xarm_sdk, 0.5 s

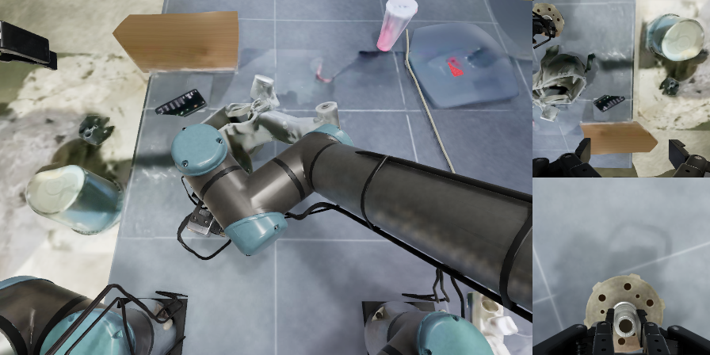R 264 99 83, 0 0 -100, 35 94 0, 27. L 372 341 443, 49 0 -87, 2 100 1, 87. Camera 73 2 748, 39 1 -92, 1 -100 -1
right.set_servo_cartesian([264.0, 98.8, 82.8, -179.7, -0.1, 159.7])
right.set_gripper_position(264)
left.set_servo_cartesian([372.2, 341.3, 442.6, 179.2, 29.5, 178.5])
left.set_gripper_position(849)

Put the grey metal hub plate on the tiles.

right.set_servo_cartesian([298.7, 216.6, 85.2, -179.8, -0.1, 154.0])
right.set_gripper_position(3)
